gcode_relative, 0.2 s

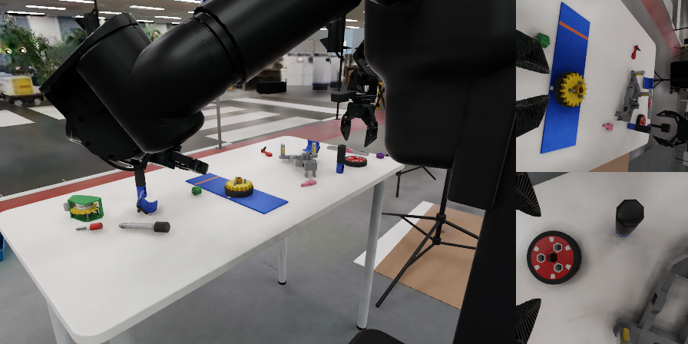R 355 -474 61, 2 2 -100, 95 -31 2, 95. L 448 151 114, 12 -85 -52, -99 -15 2, 29. Camera -232 644 403, 65 -68 -34, -72 -70 0

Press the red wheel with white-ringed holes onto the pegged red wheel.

T1 G91 G1 X-1.2 Y-1.4 Z-7.3 A-0.3 B0.4 C0.1 S94.4
T2 G91 G1 X0.0 Y0.0 Z0.0 A0.0 B0.0 C0.0 S29.9
